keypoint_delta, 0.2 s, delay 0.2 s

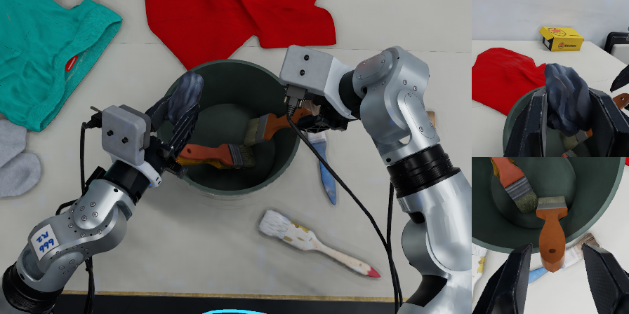R 108 693 283, -45 89 12, 29 1 96, 40. L -52 629 262, 51 11 85, 85 -23 -48, 30. Camera 842, 2 95 30, 100 -2 0

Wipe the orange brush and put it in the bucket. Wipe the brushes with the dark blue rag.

R504493494493497505499495513 L500500500475507514525493486
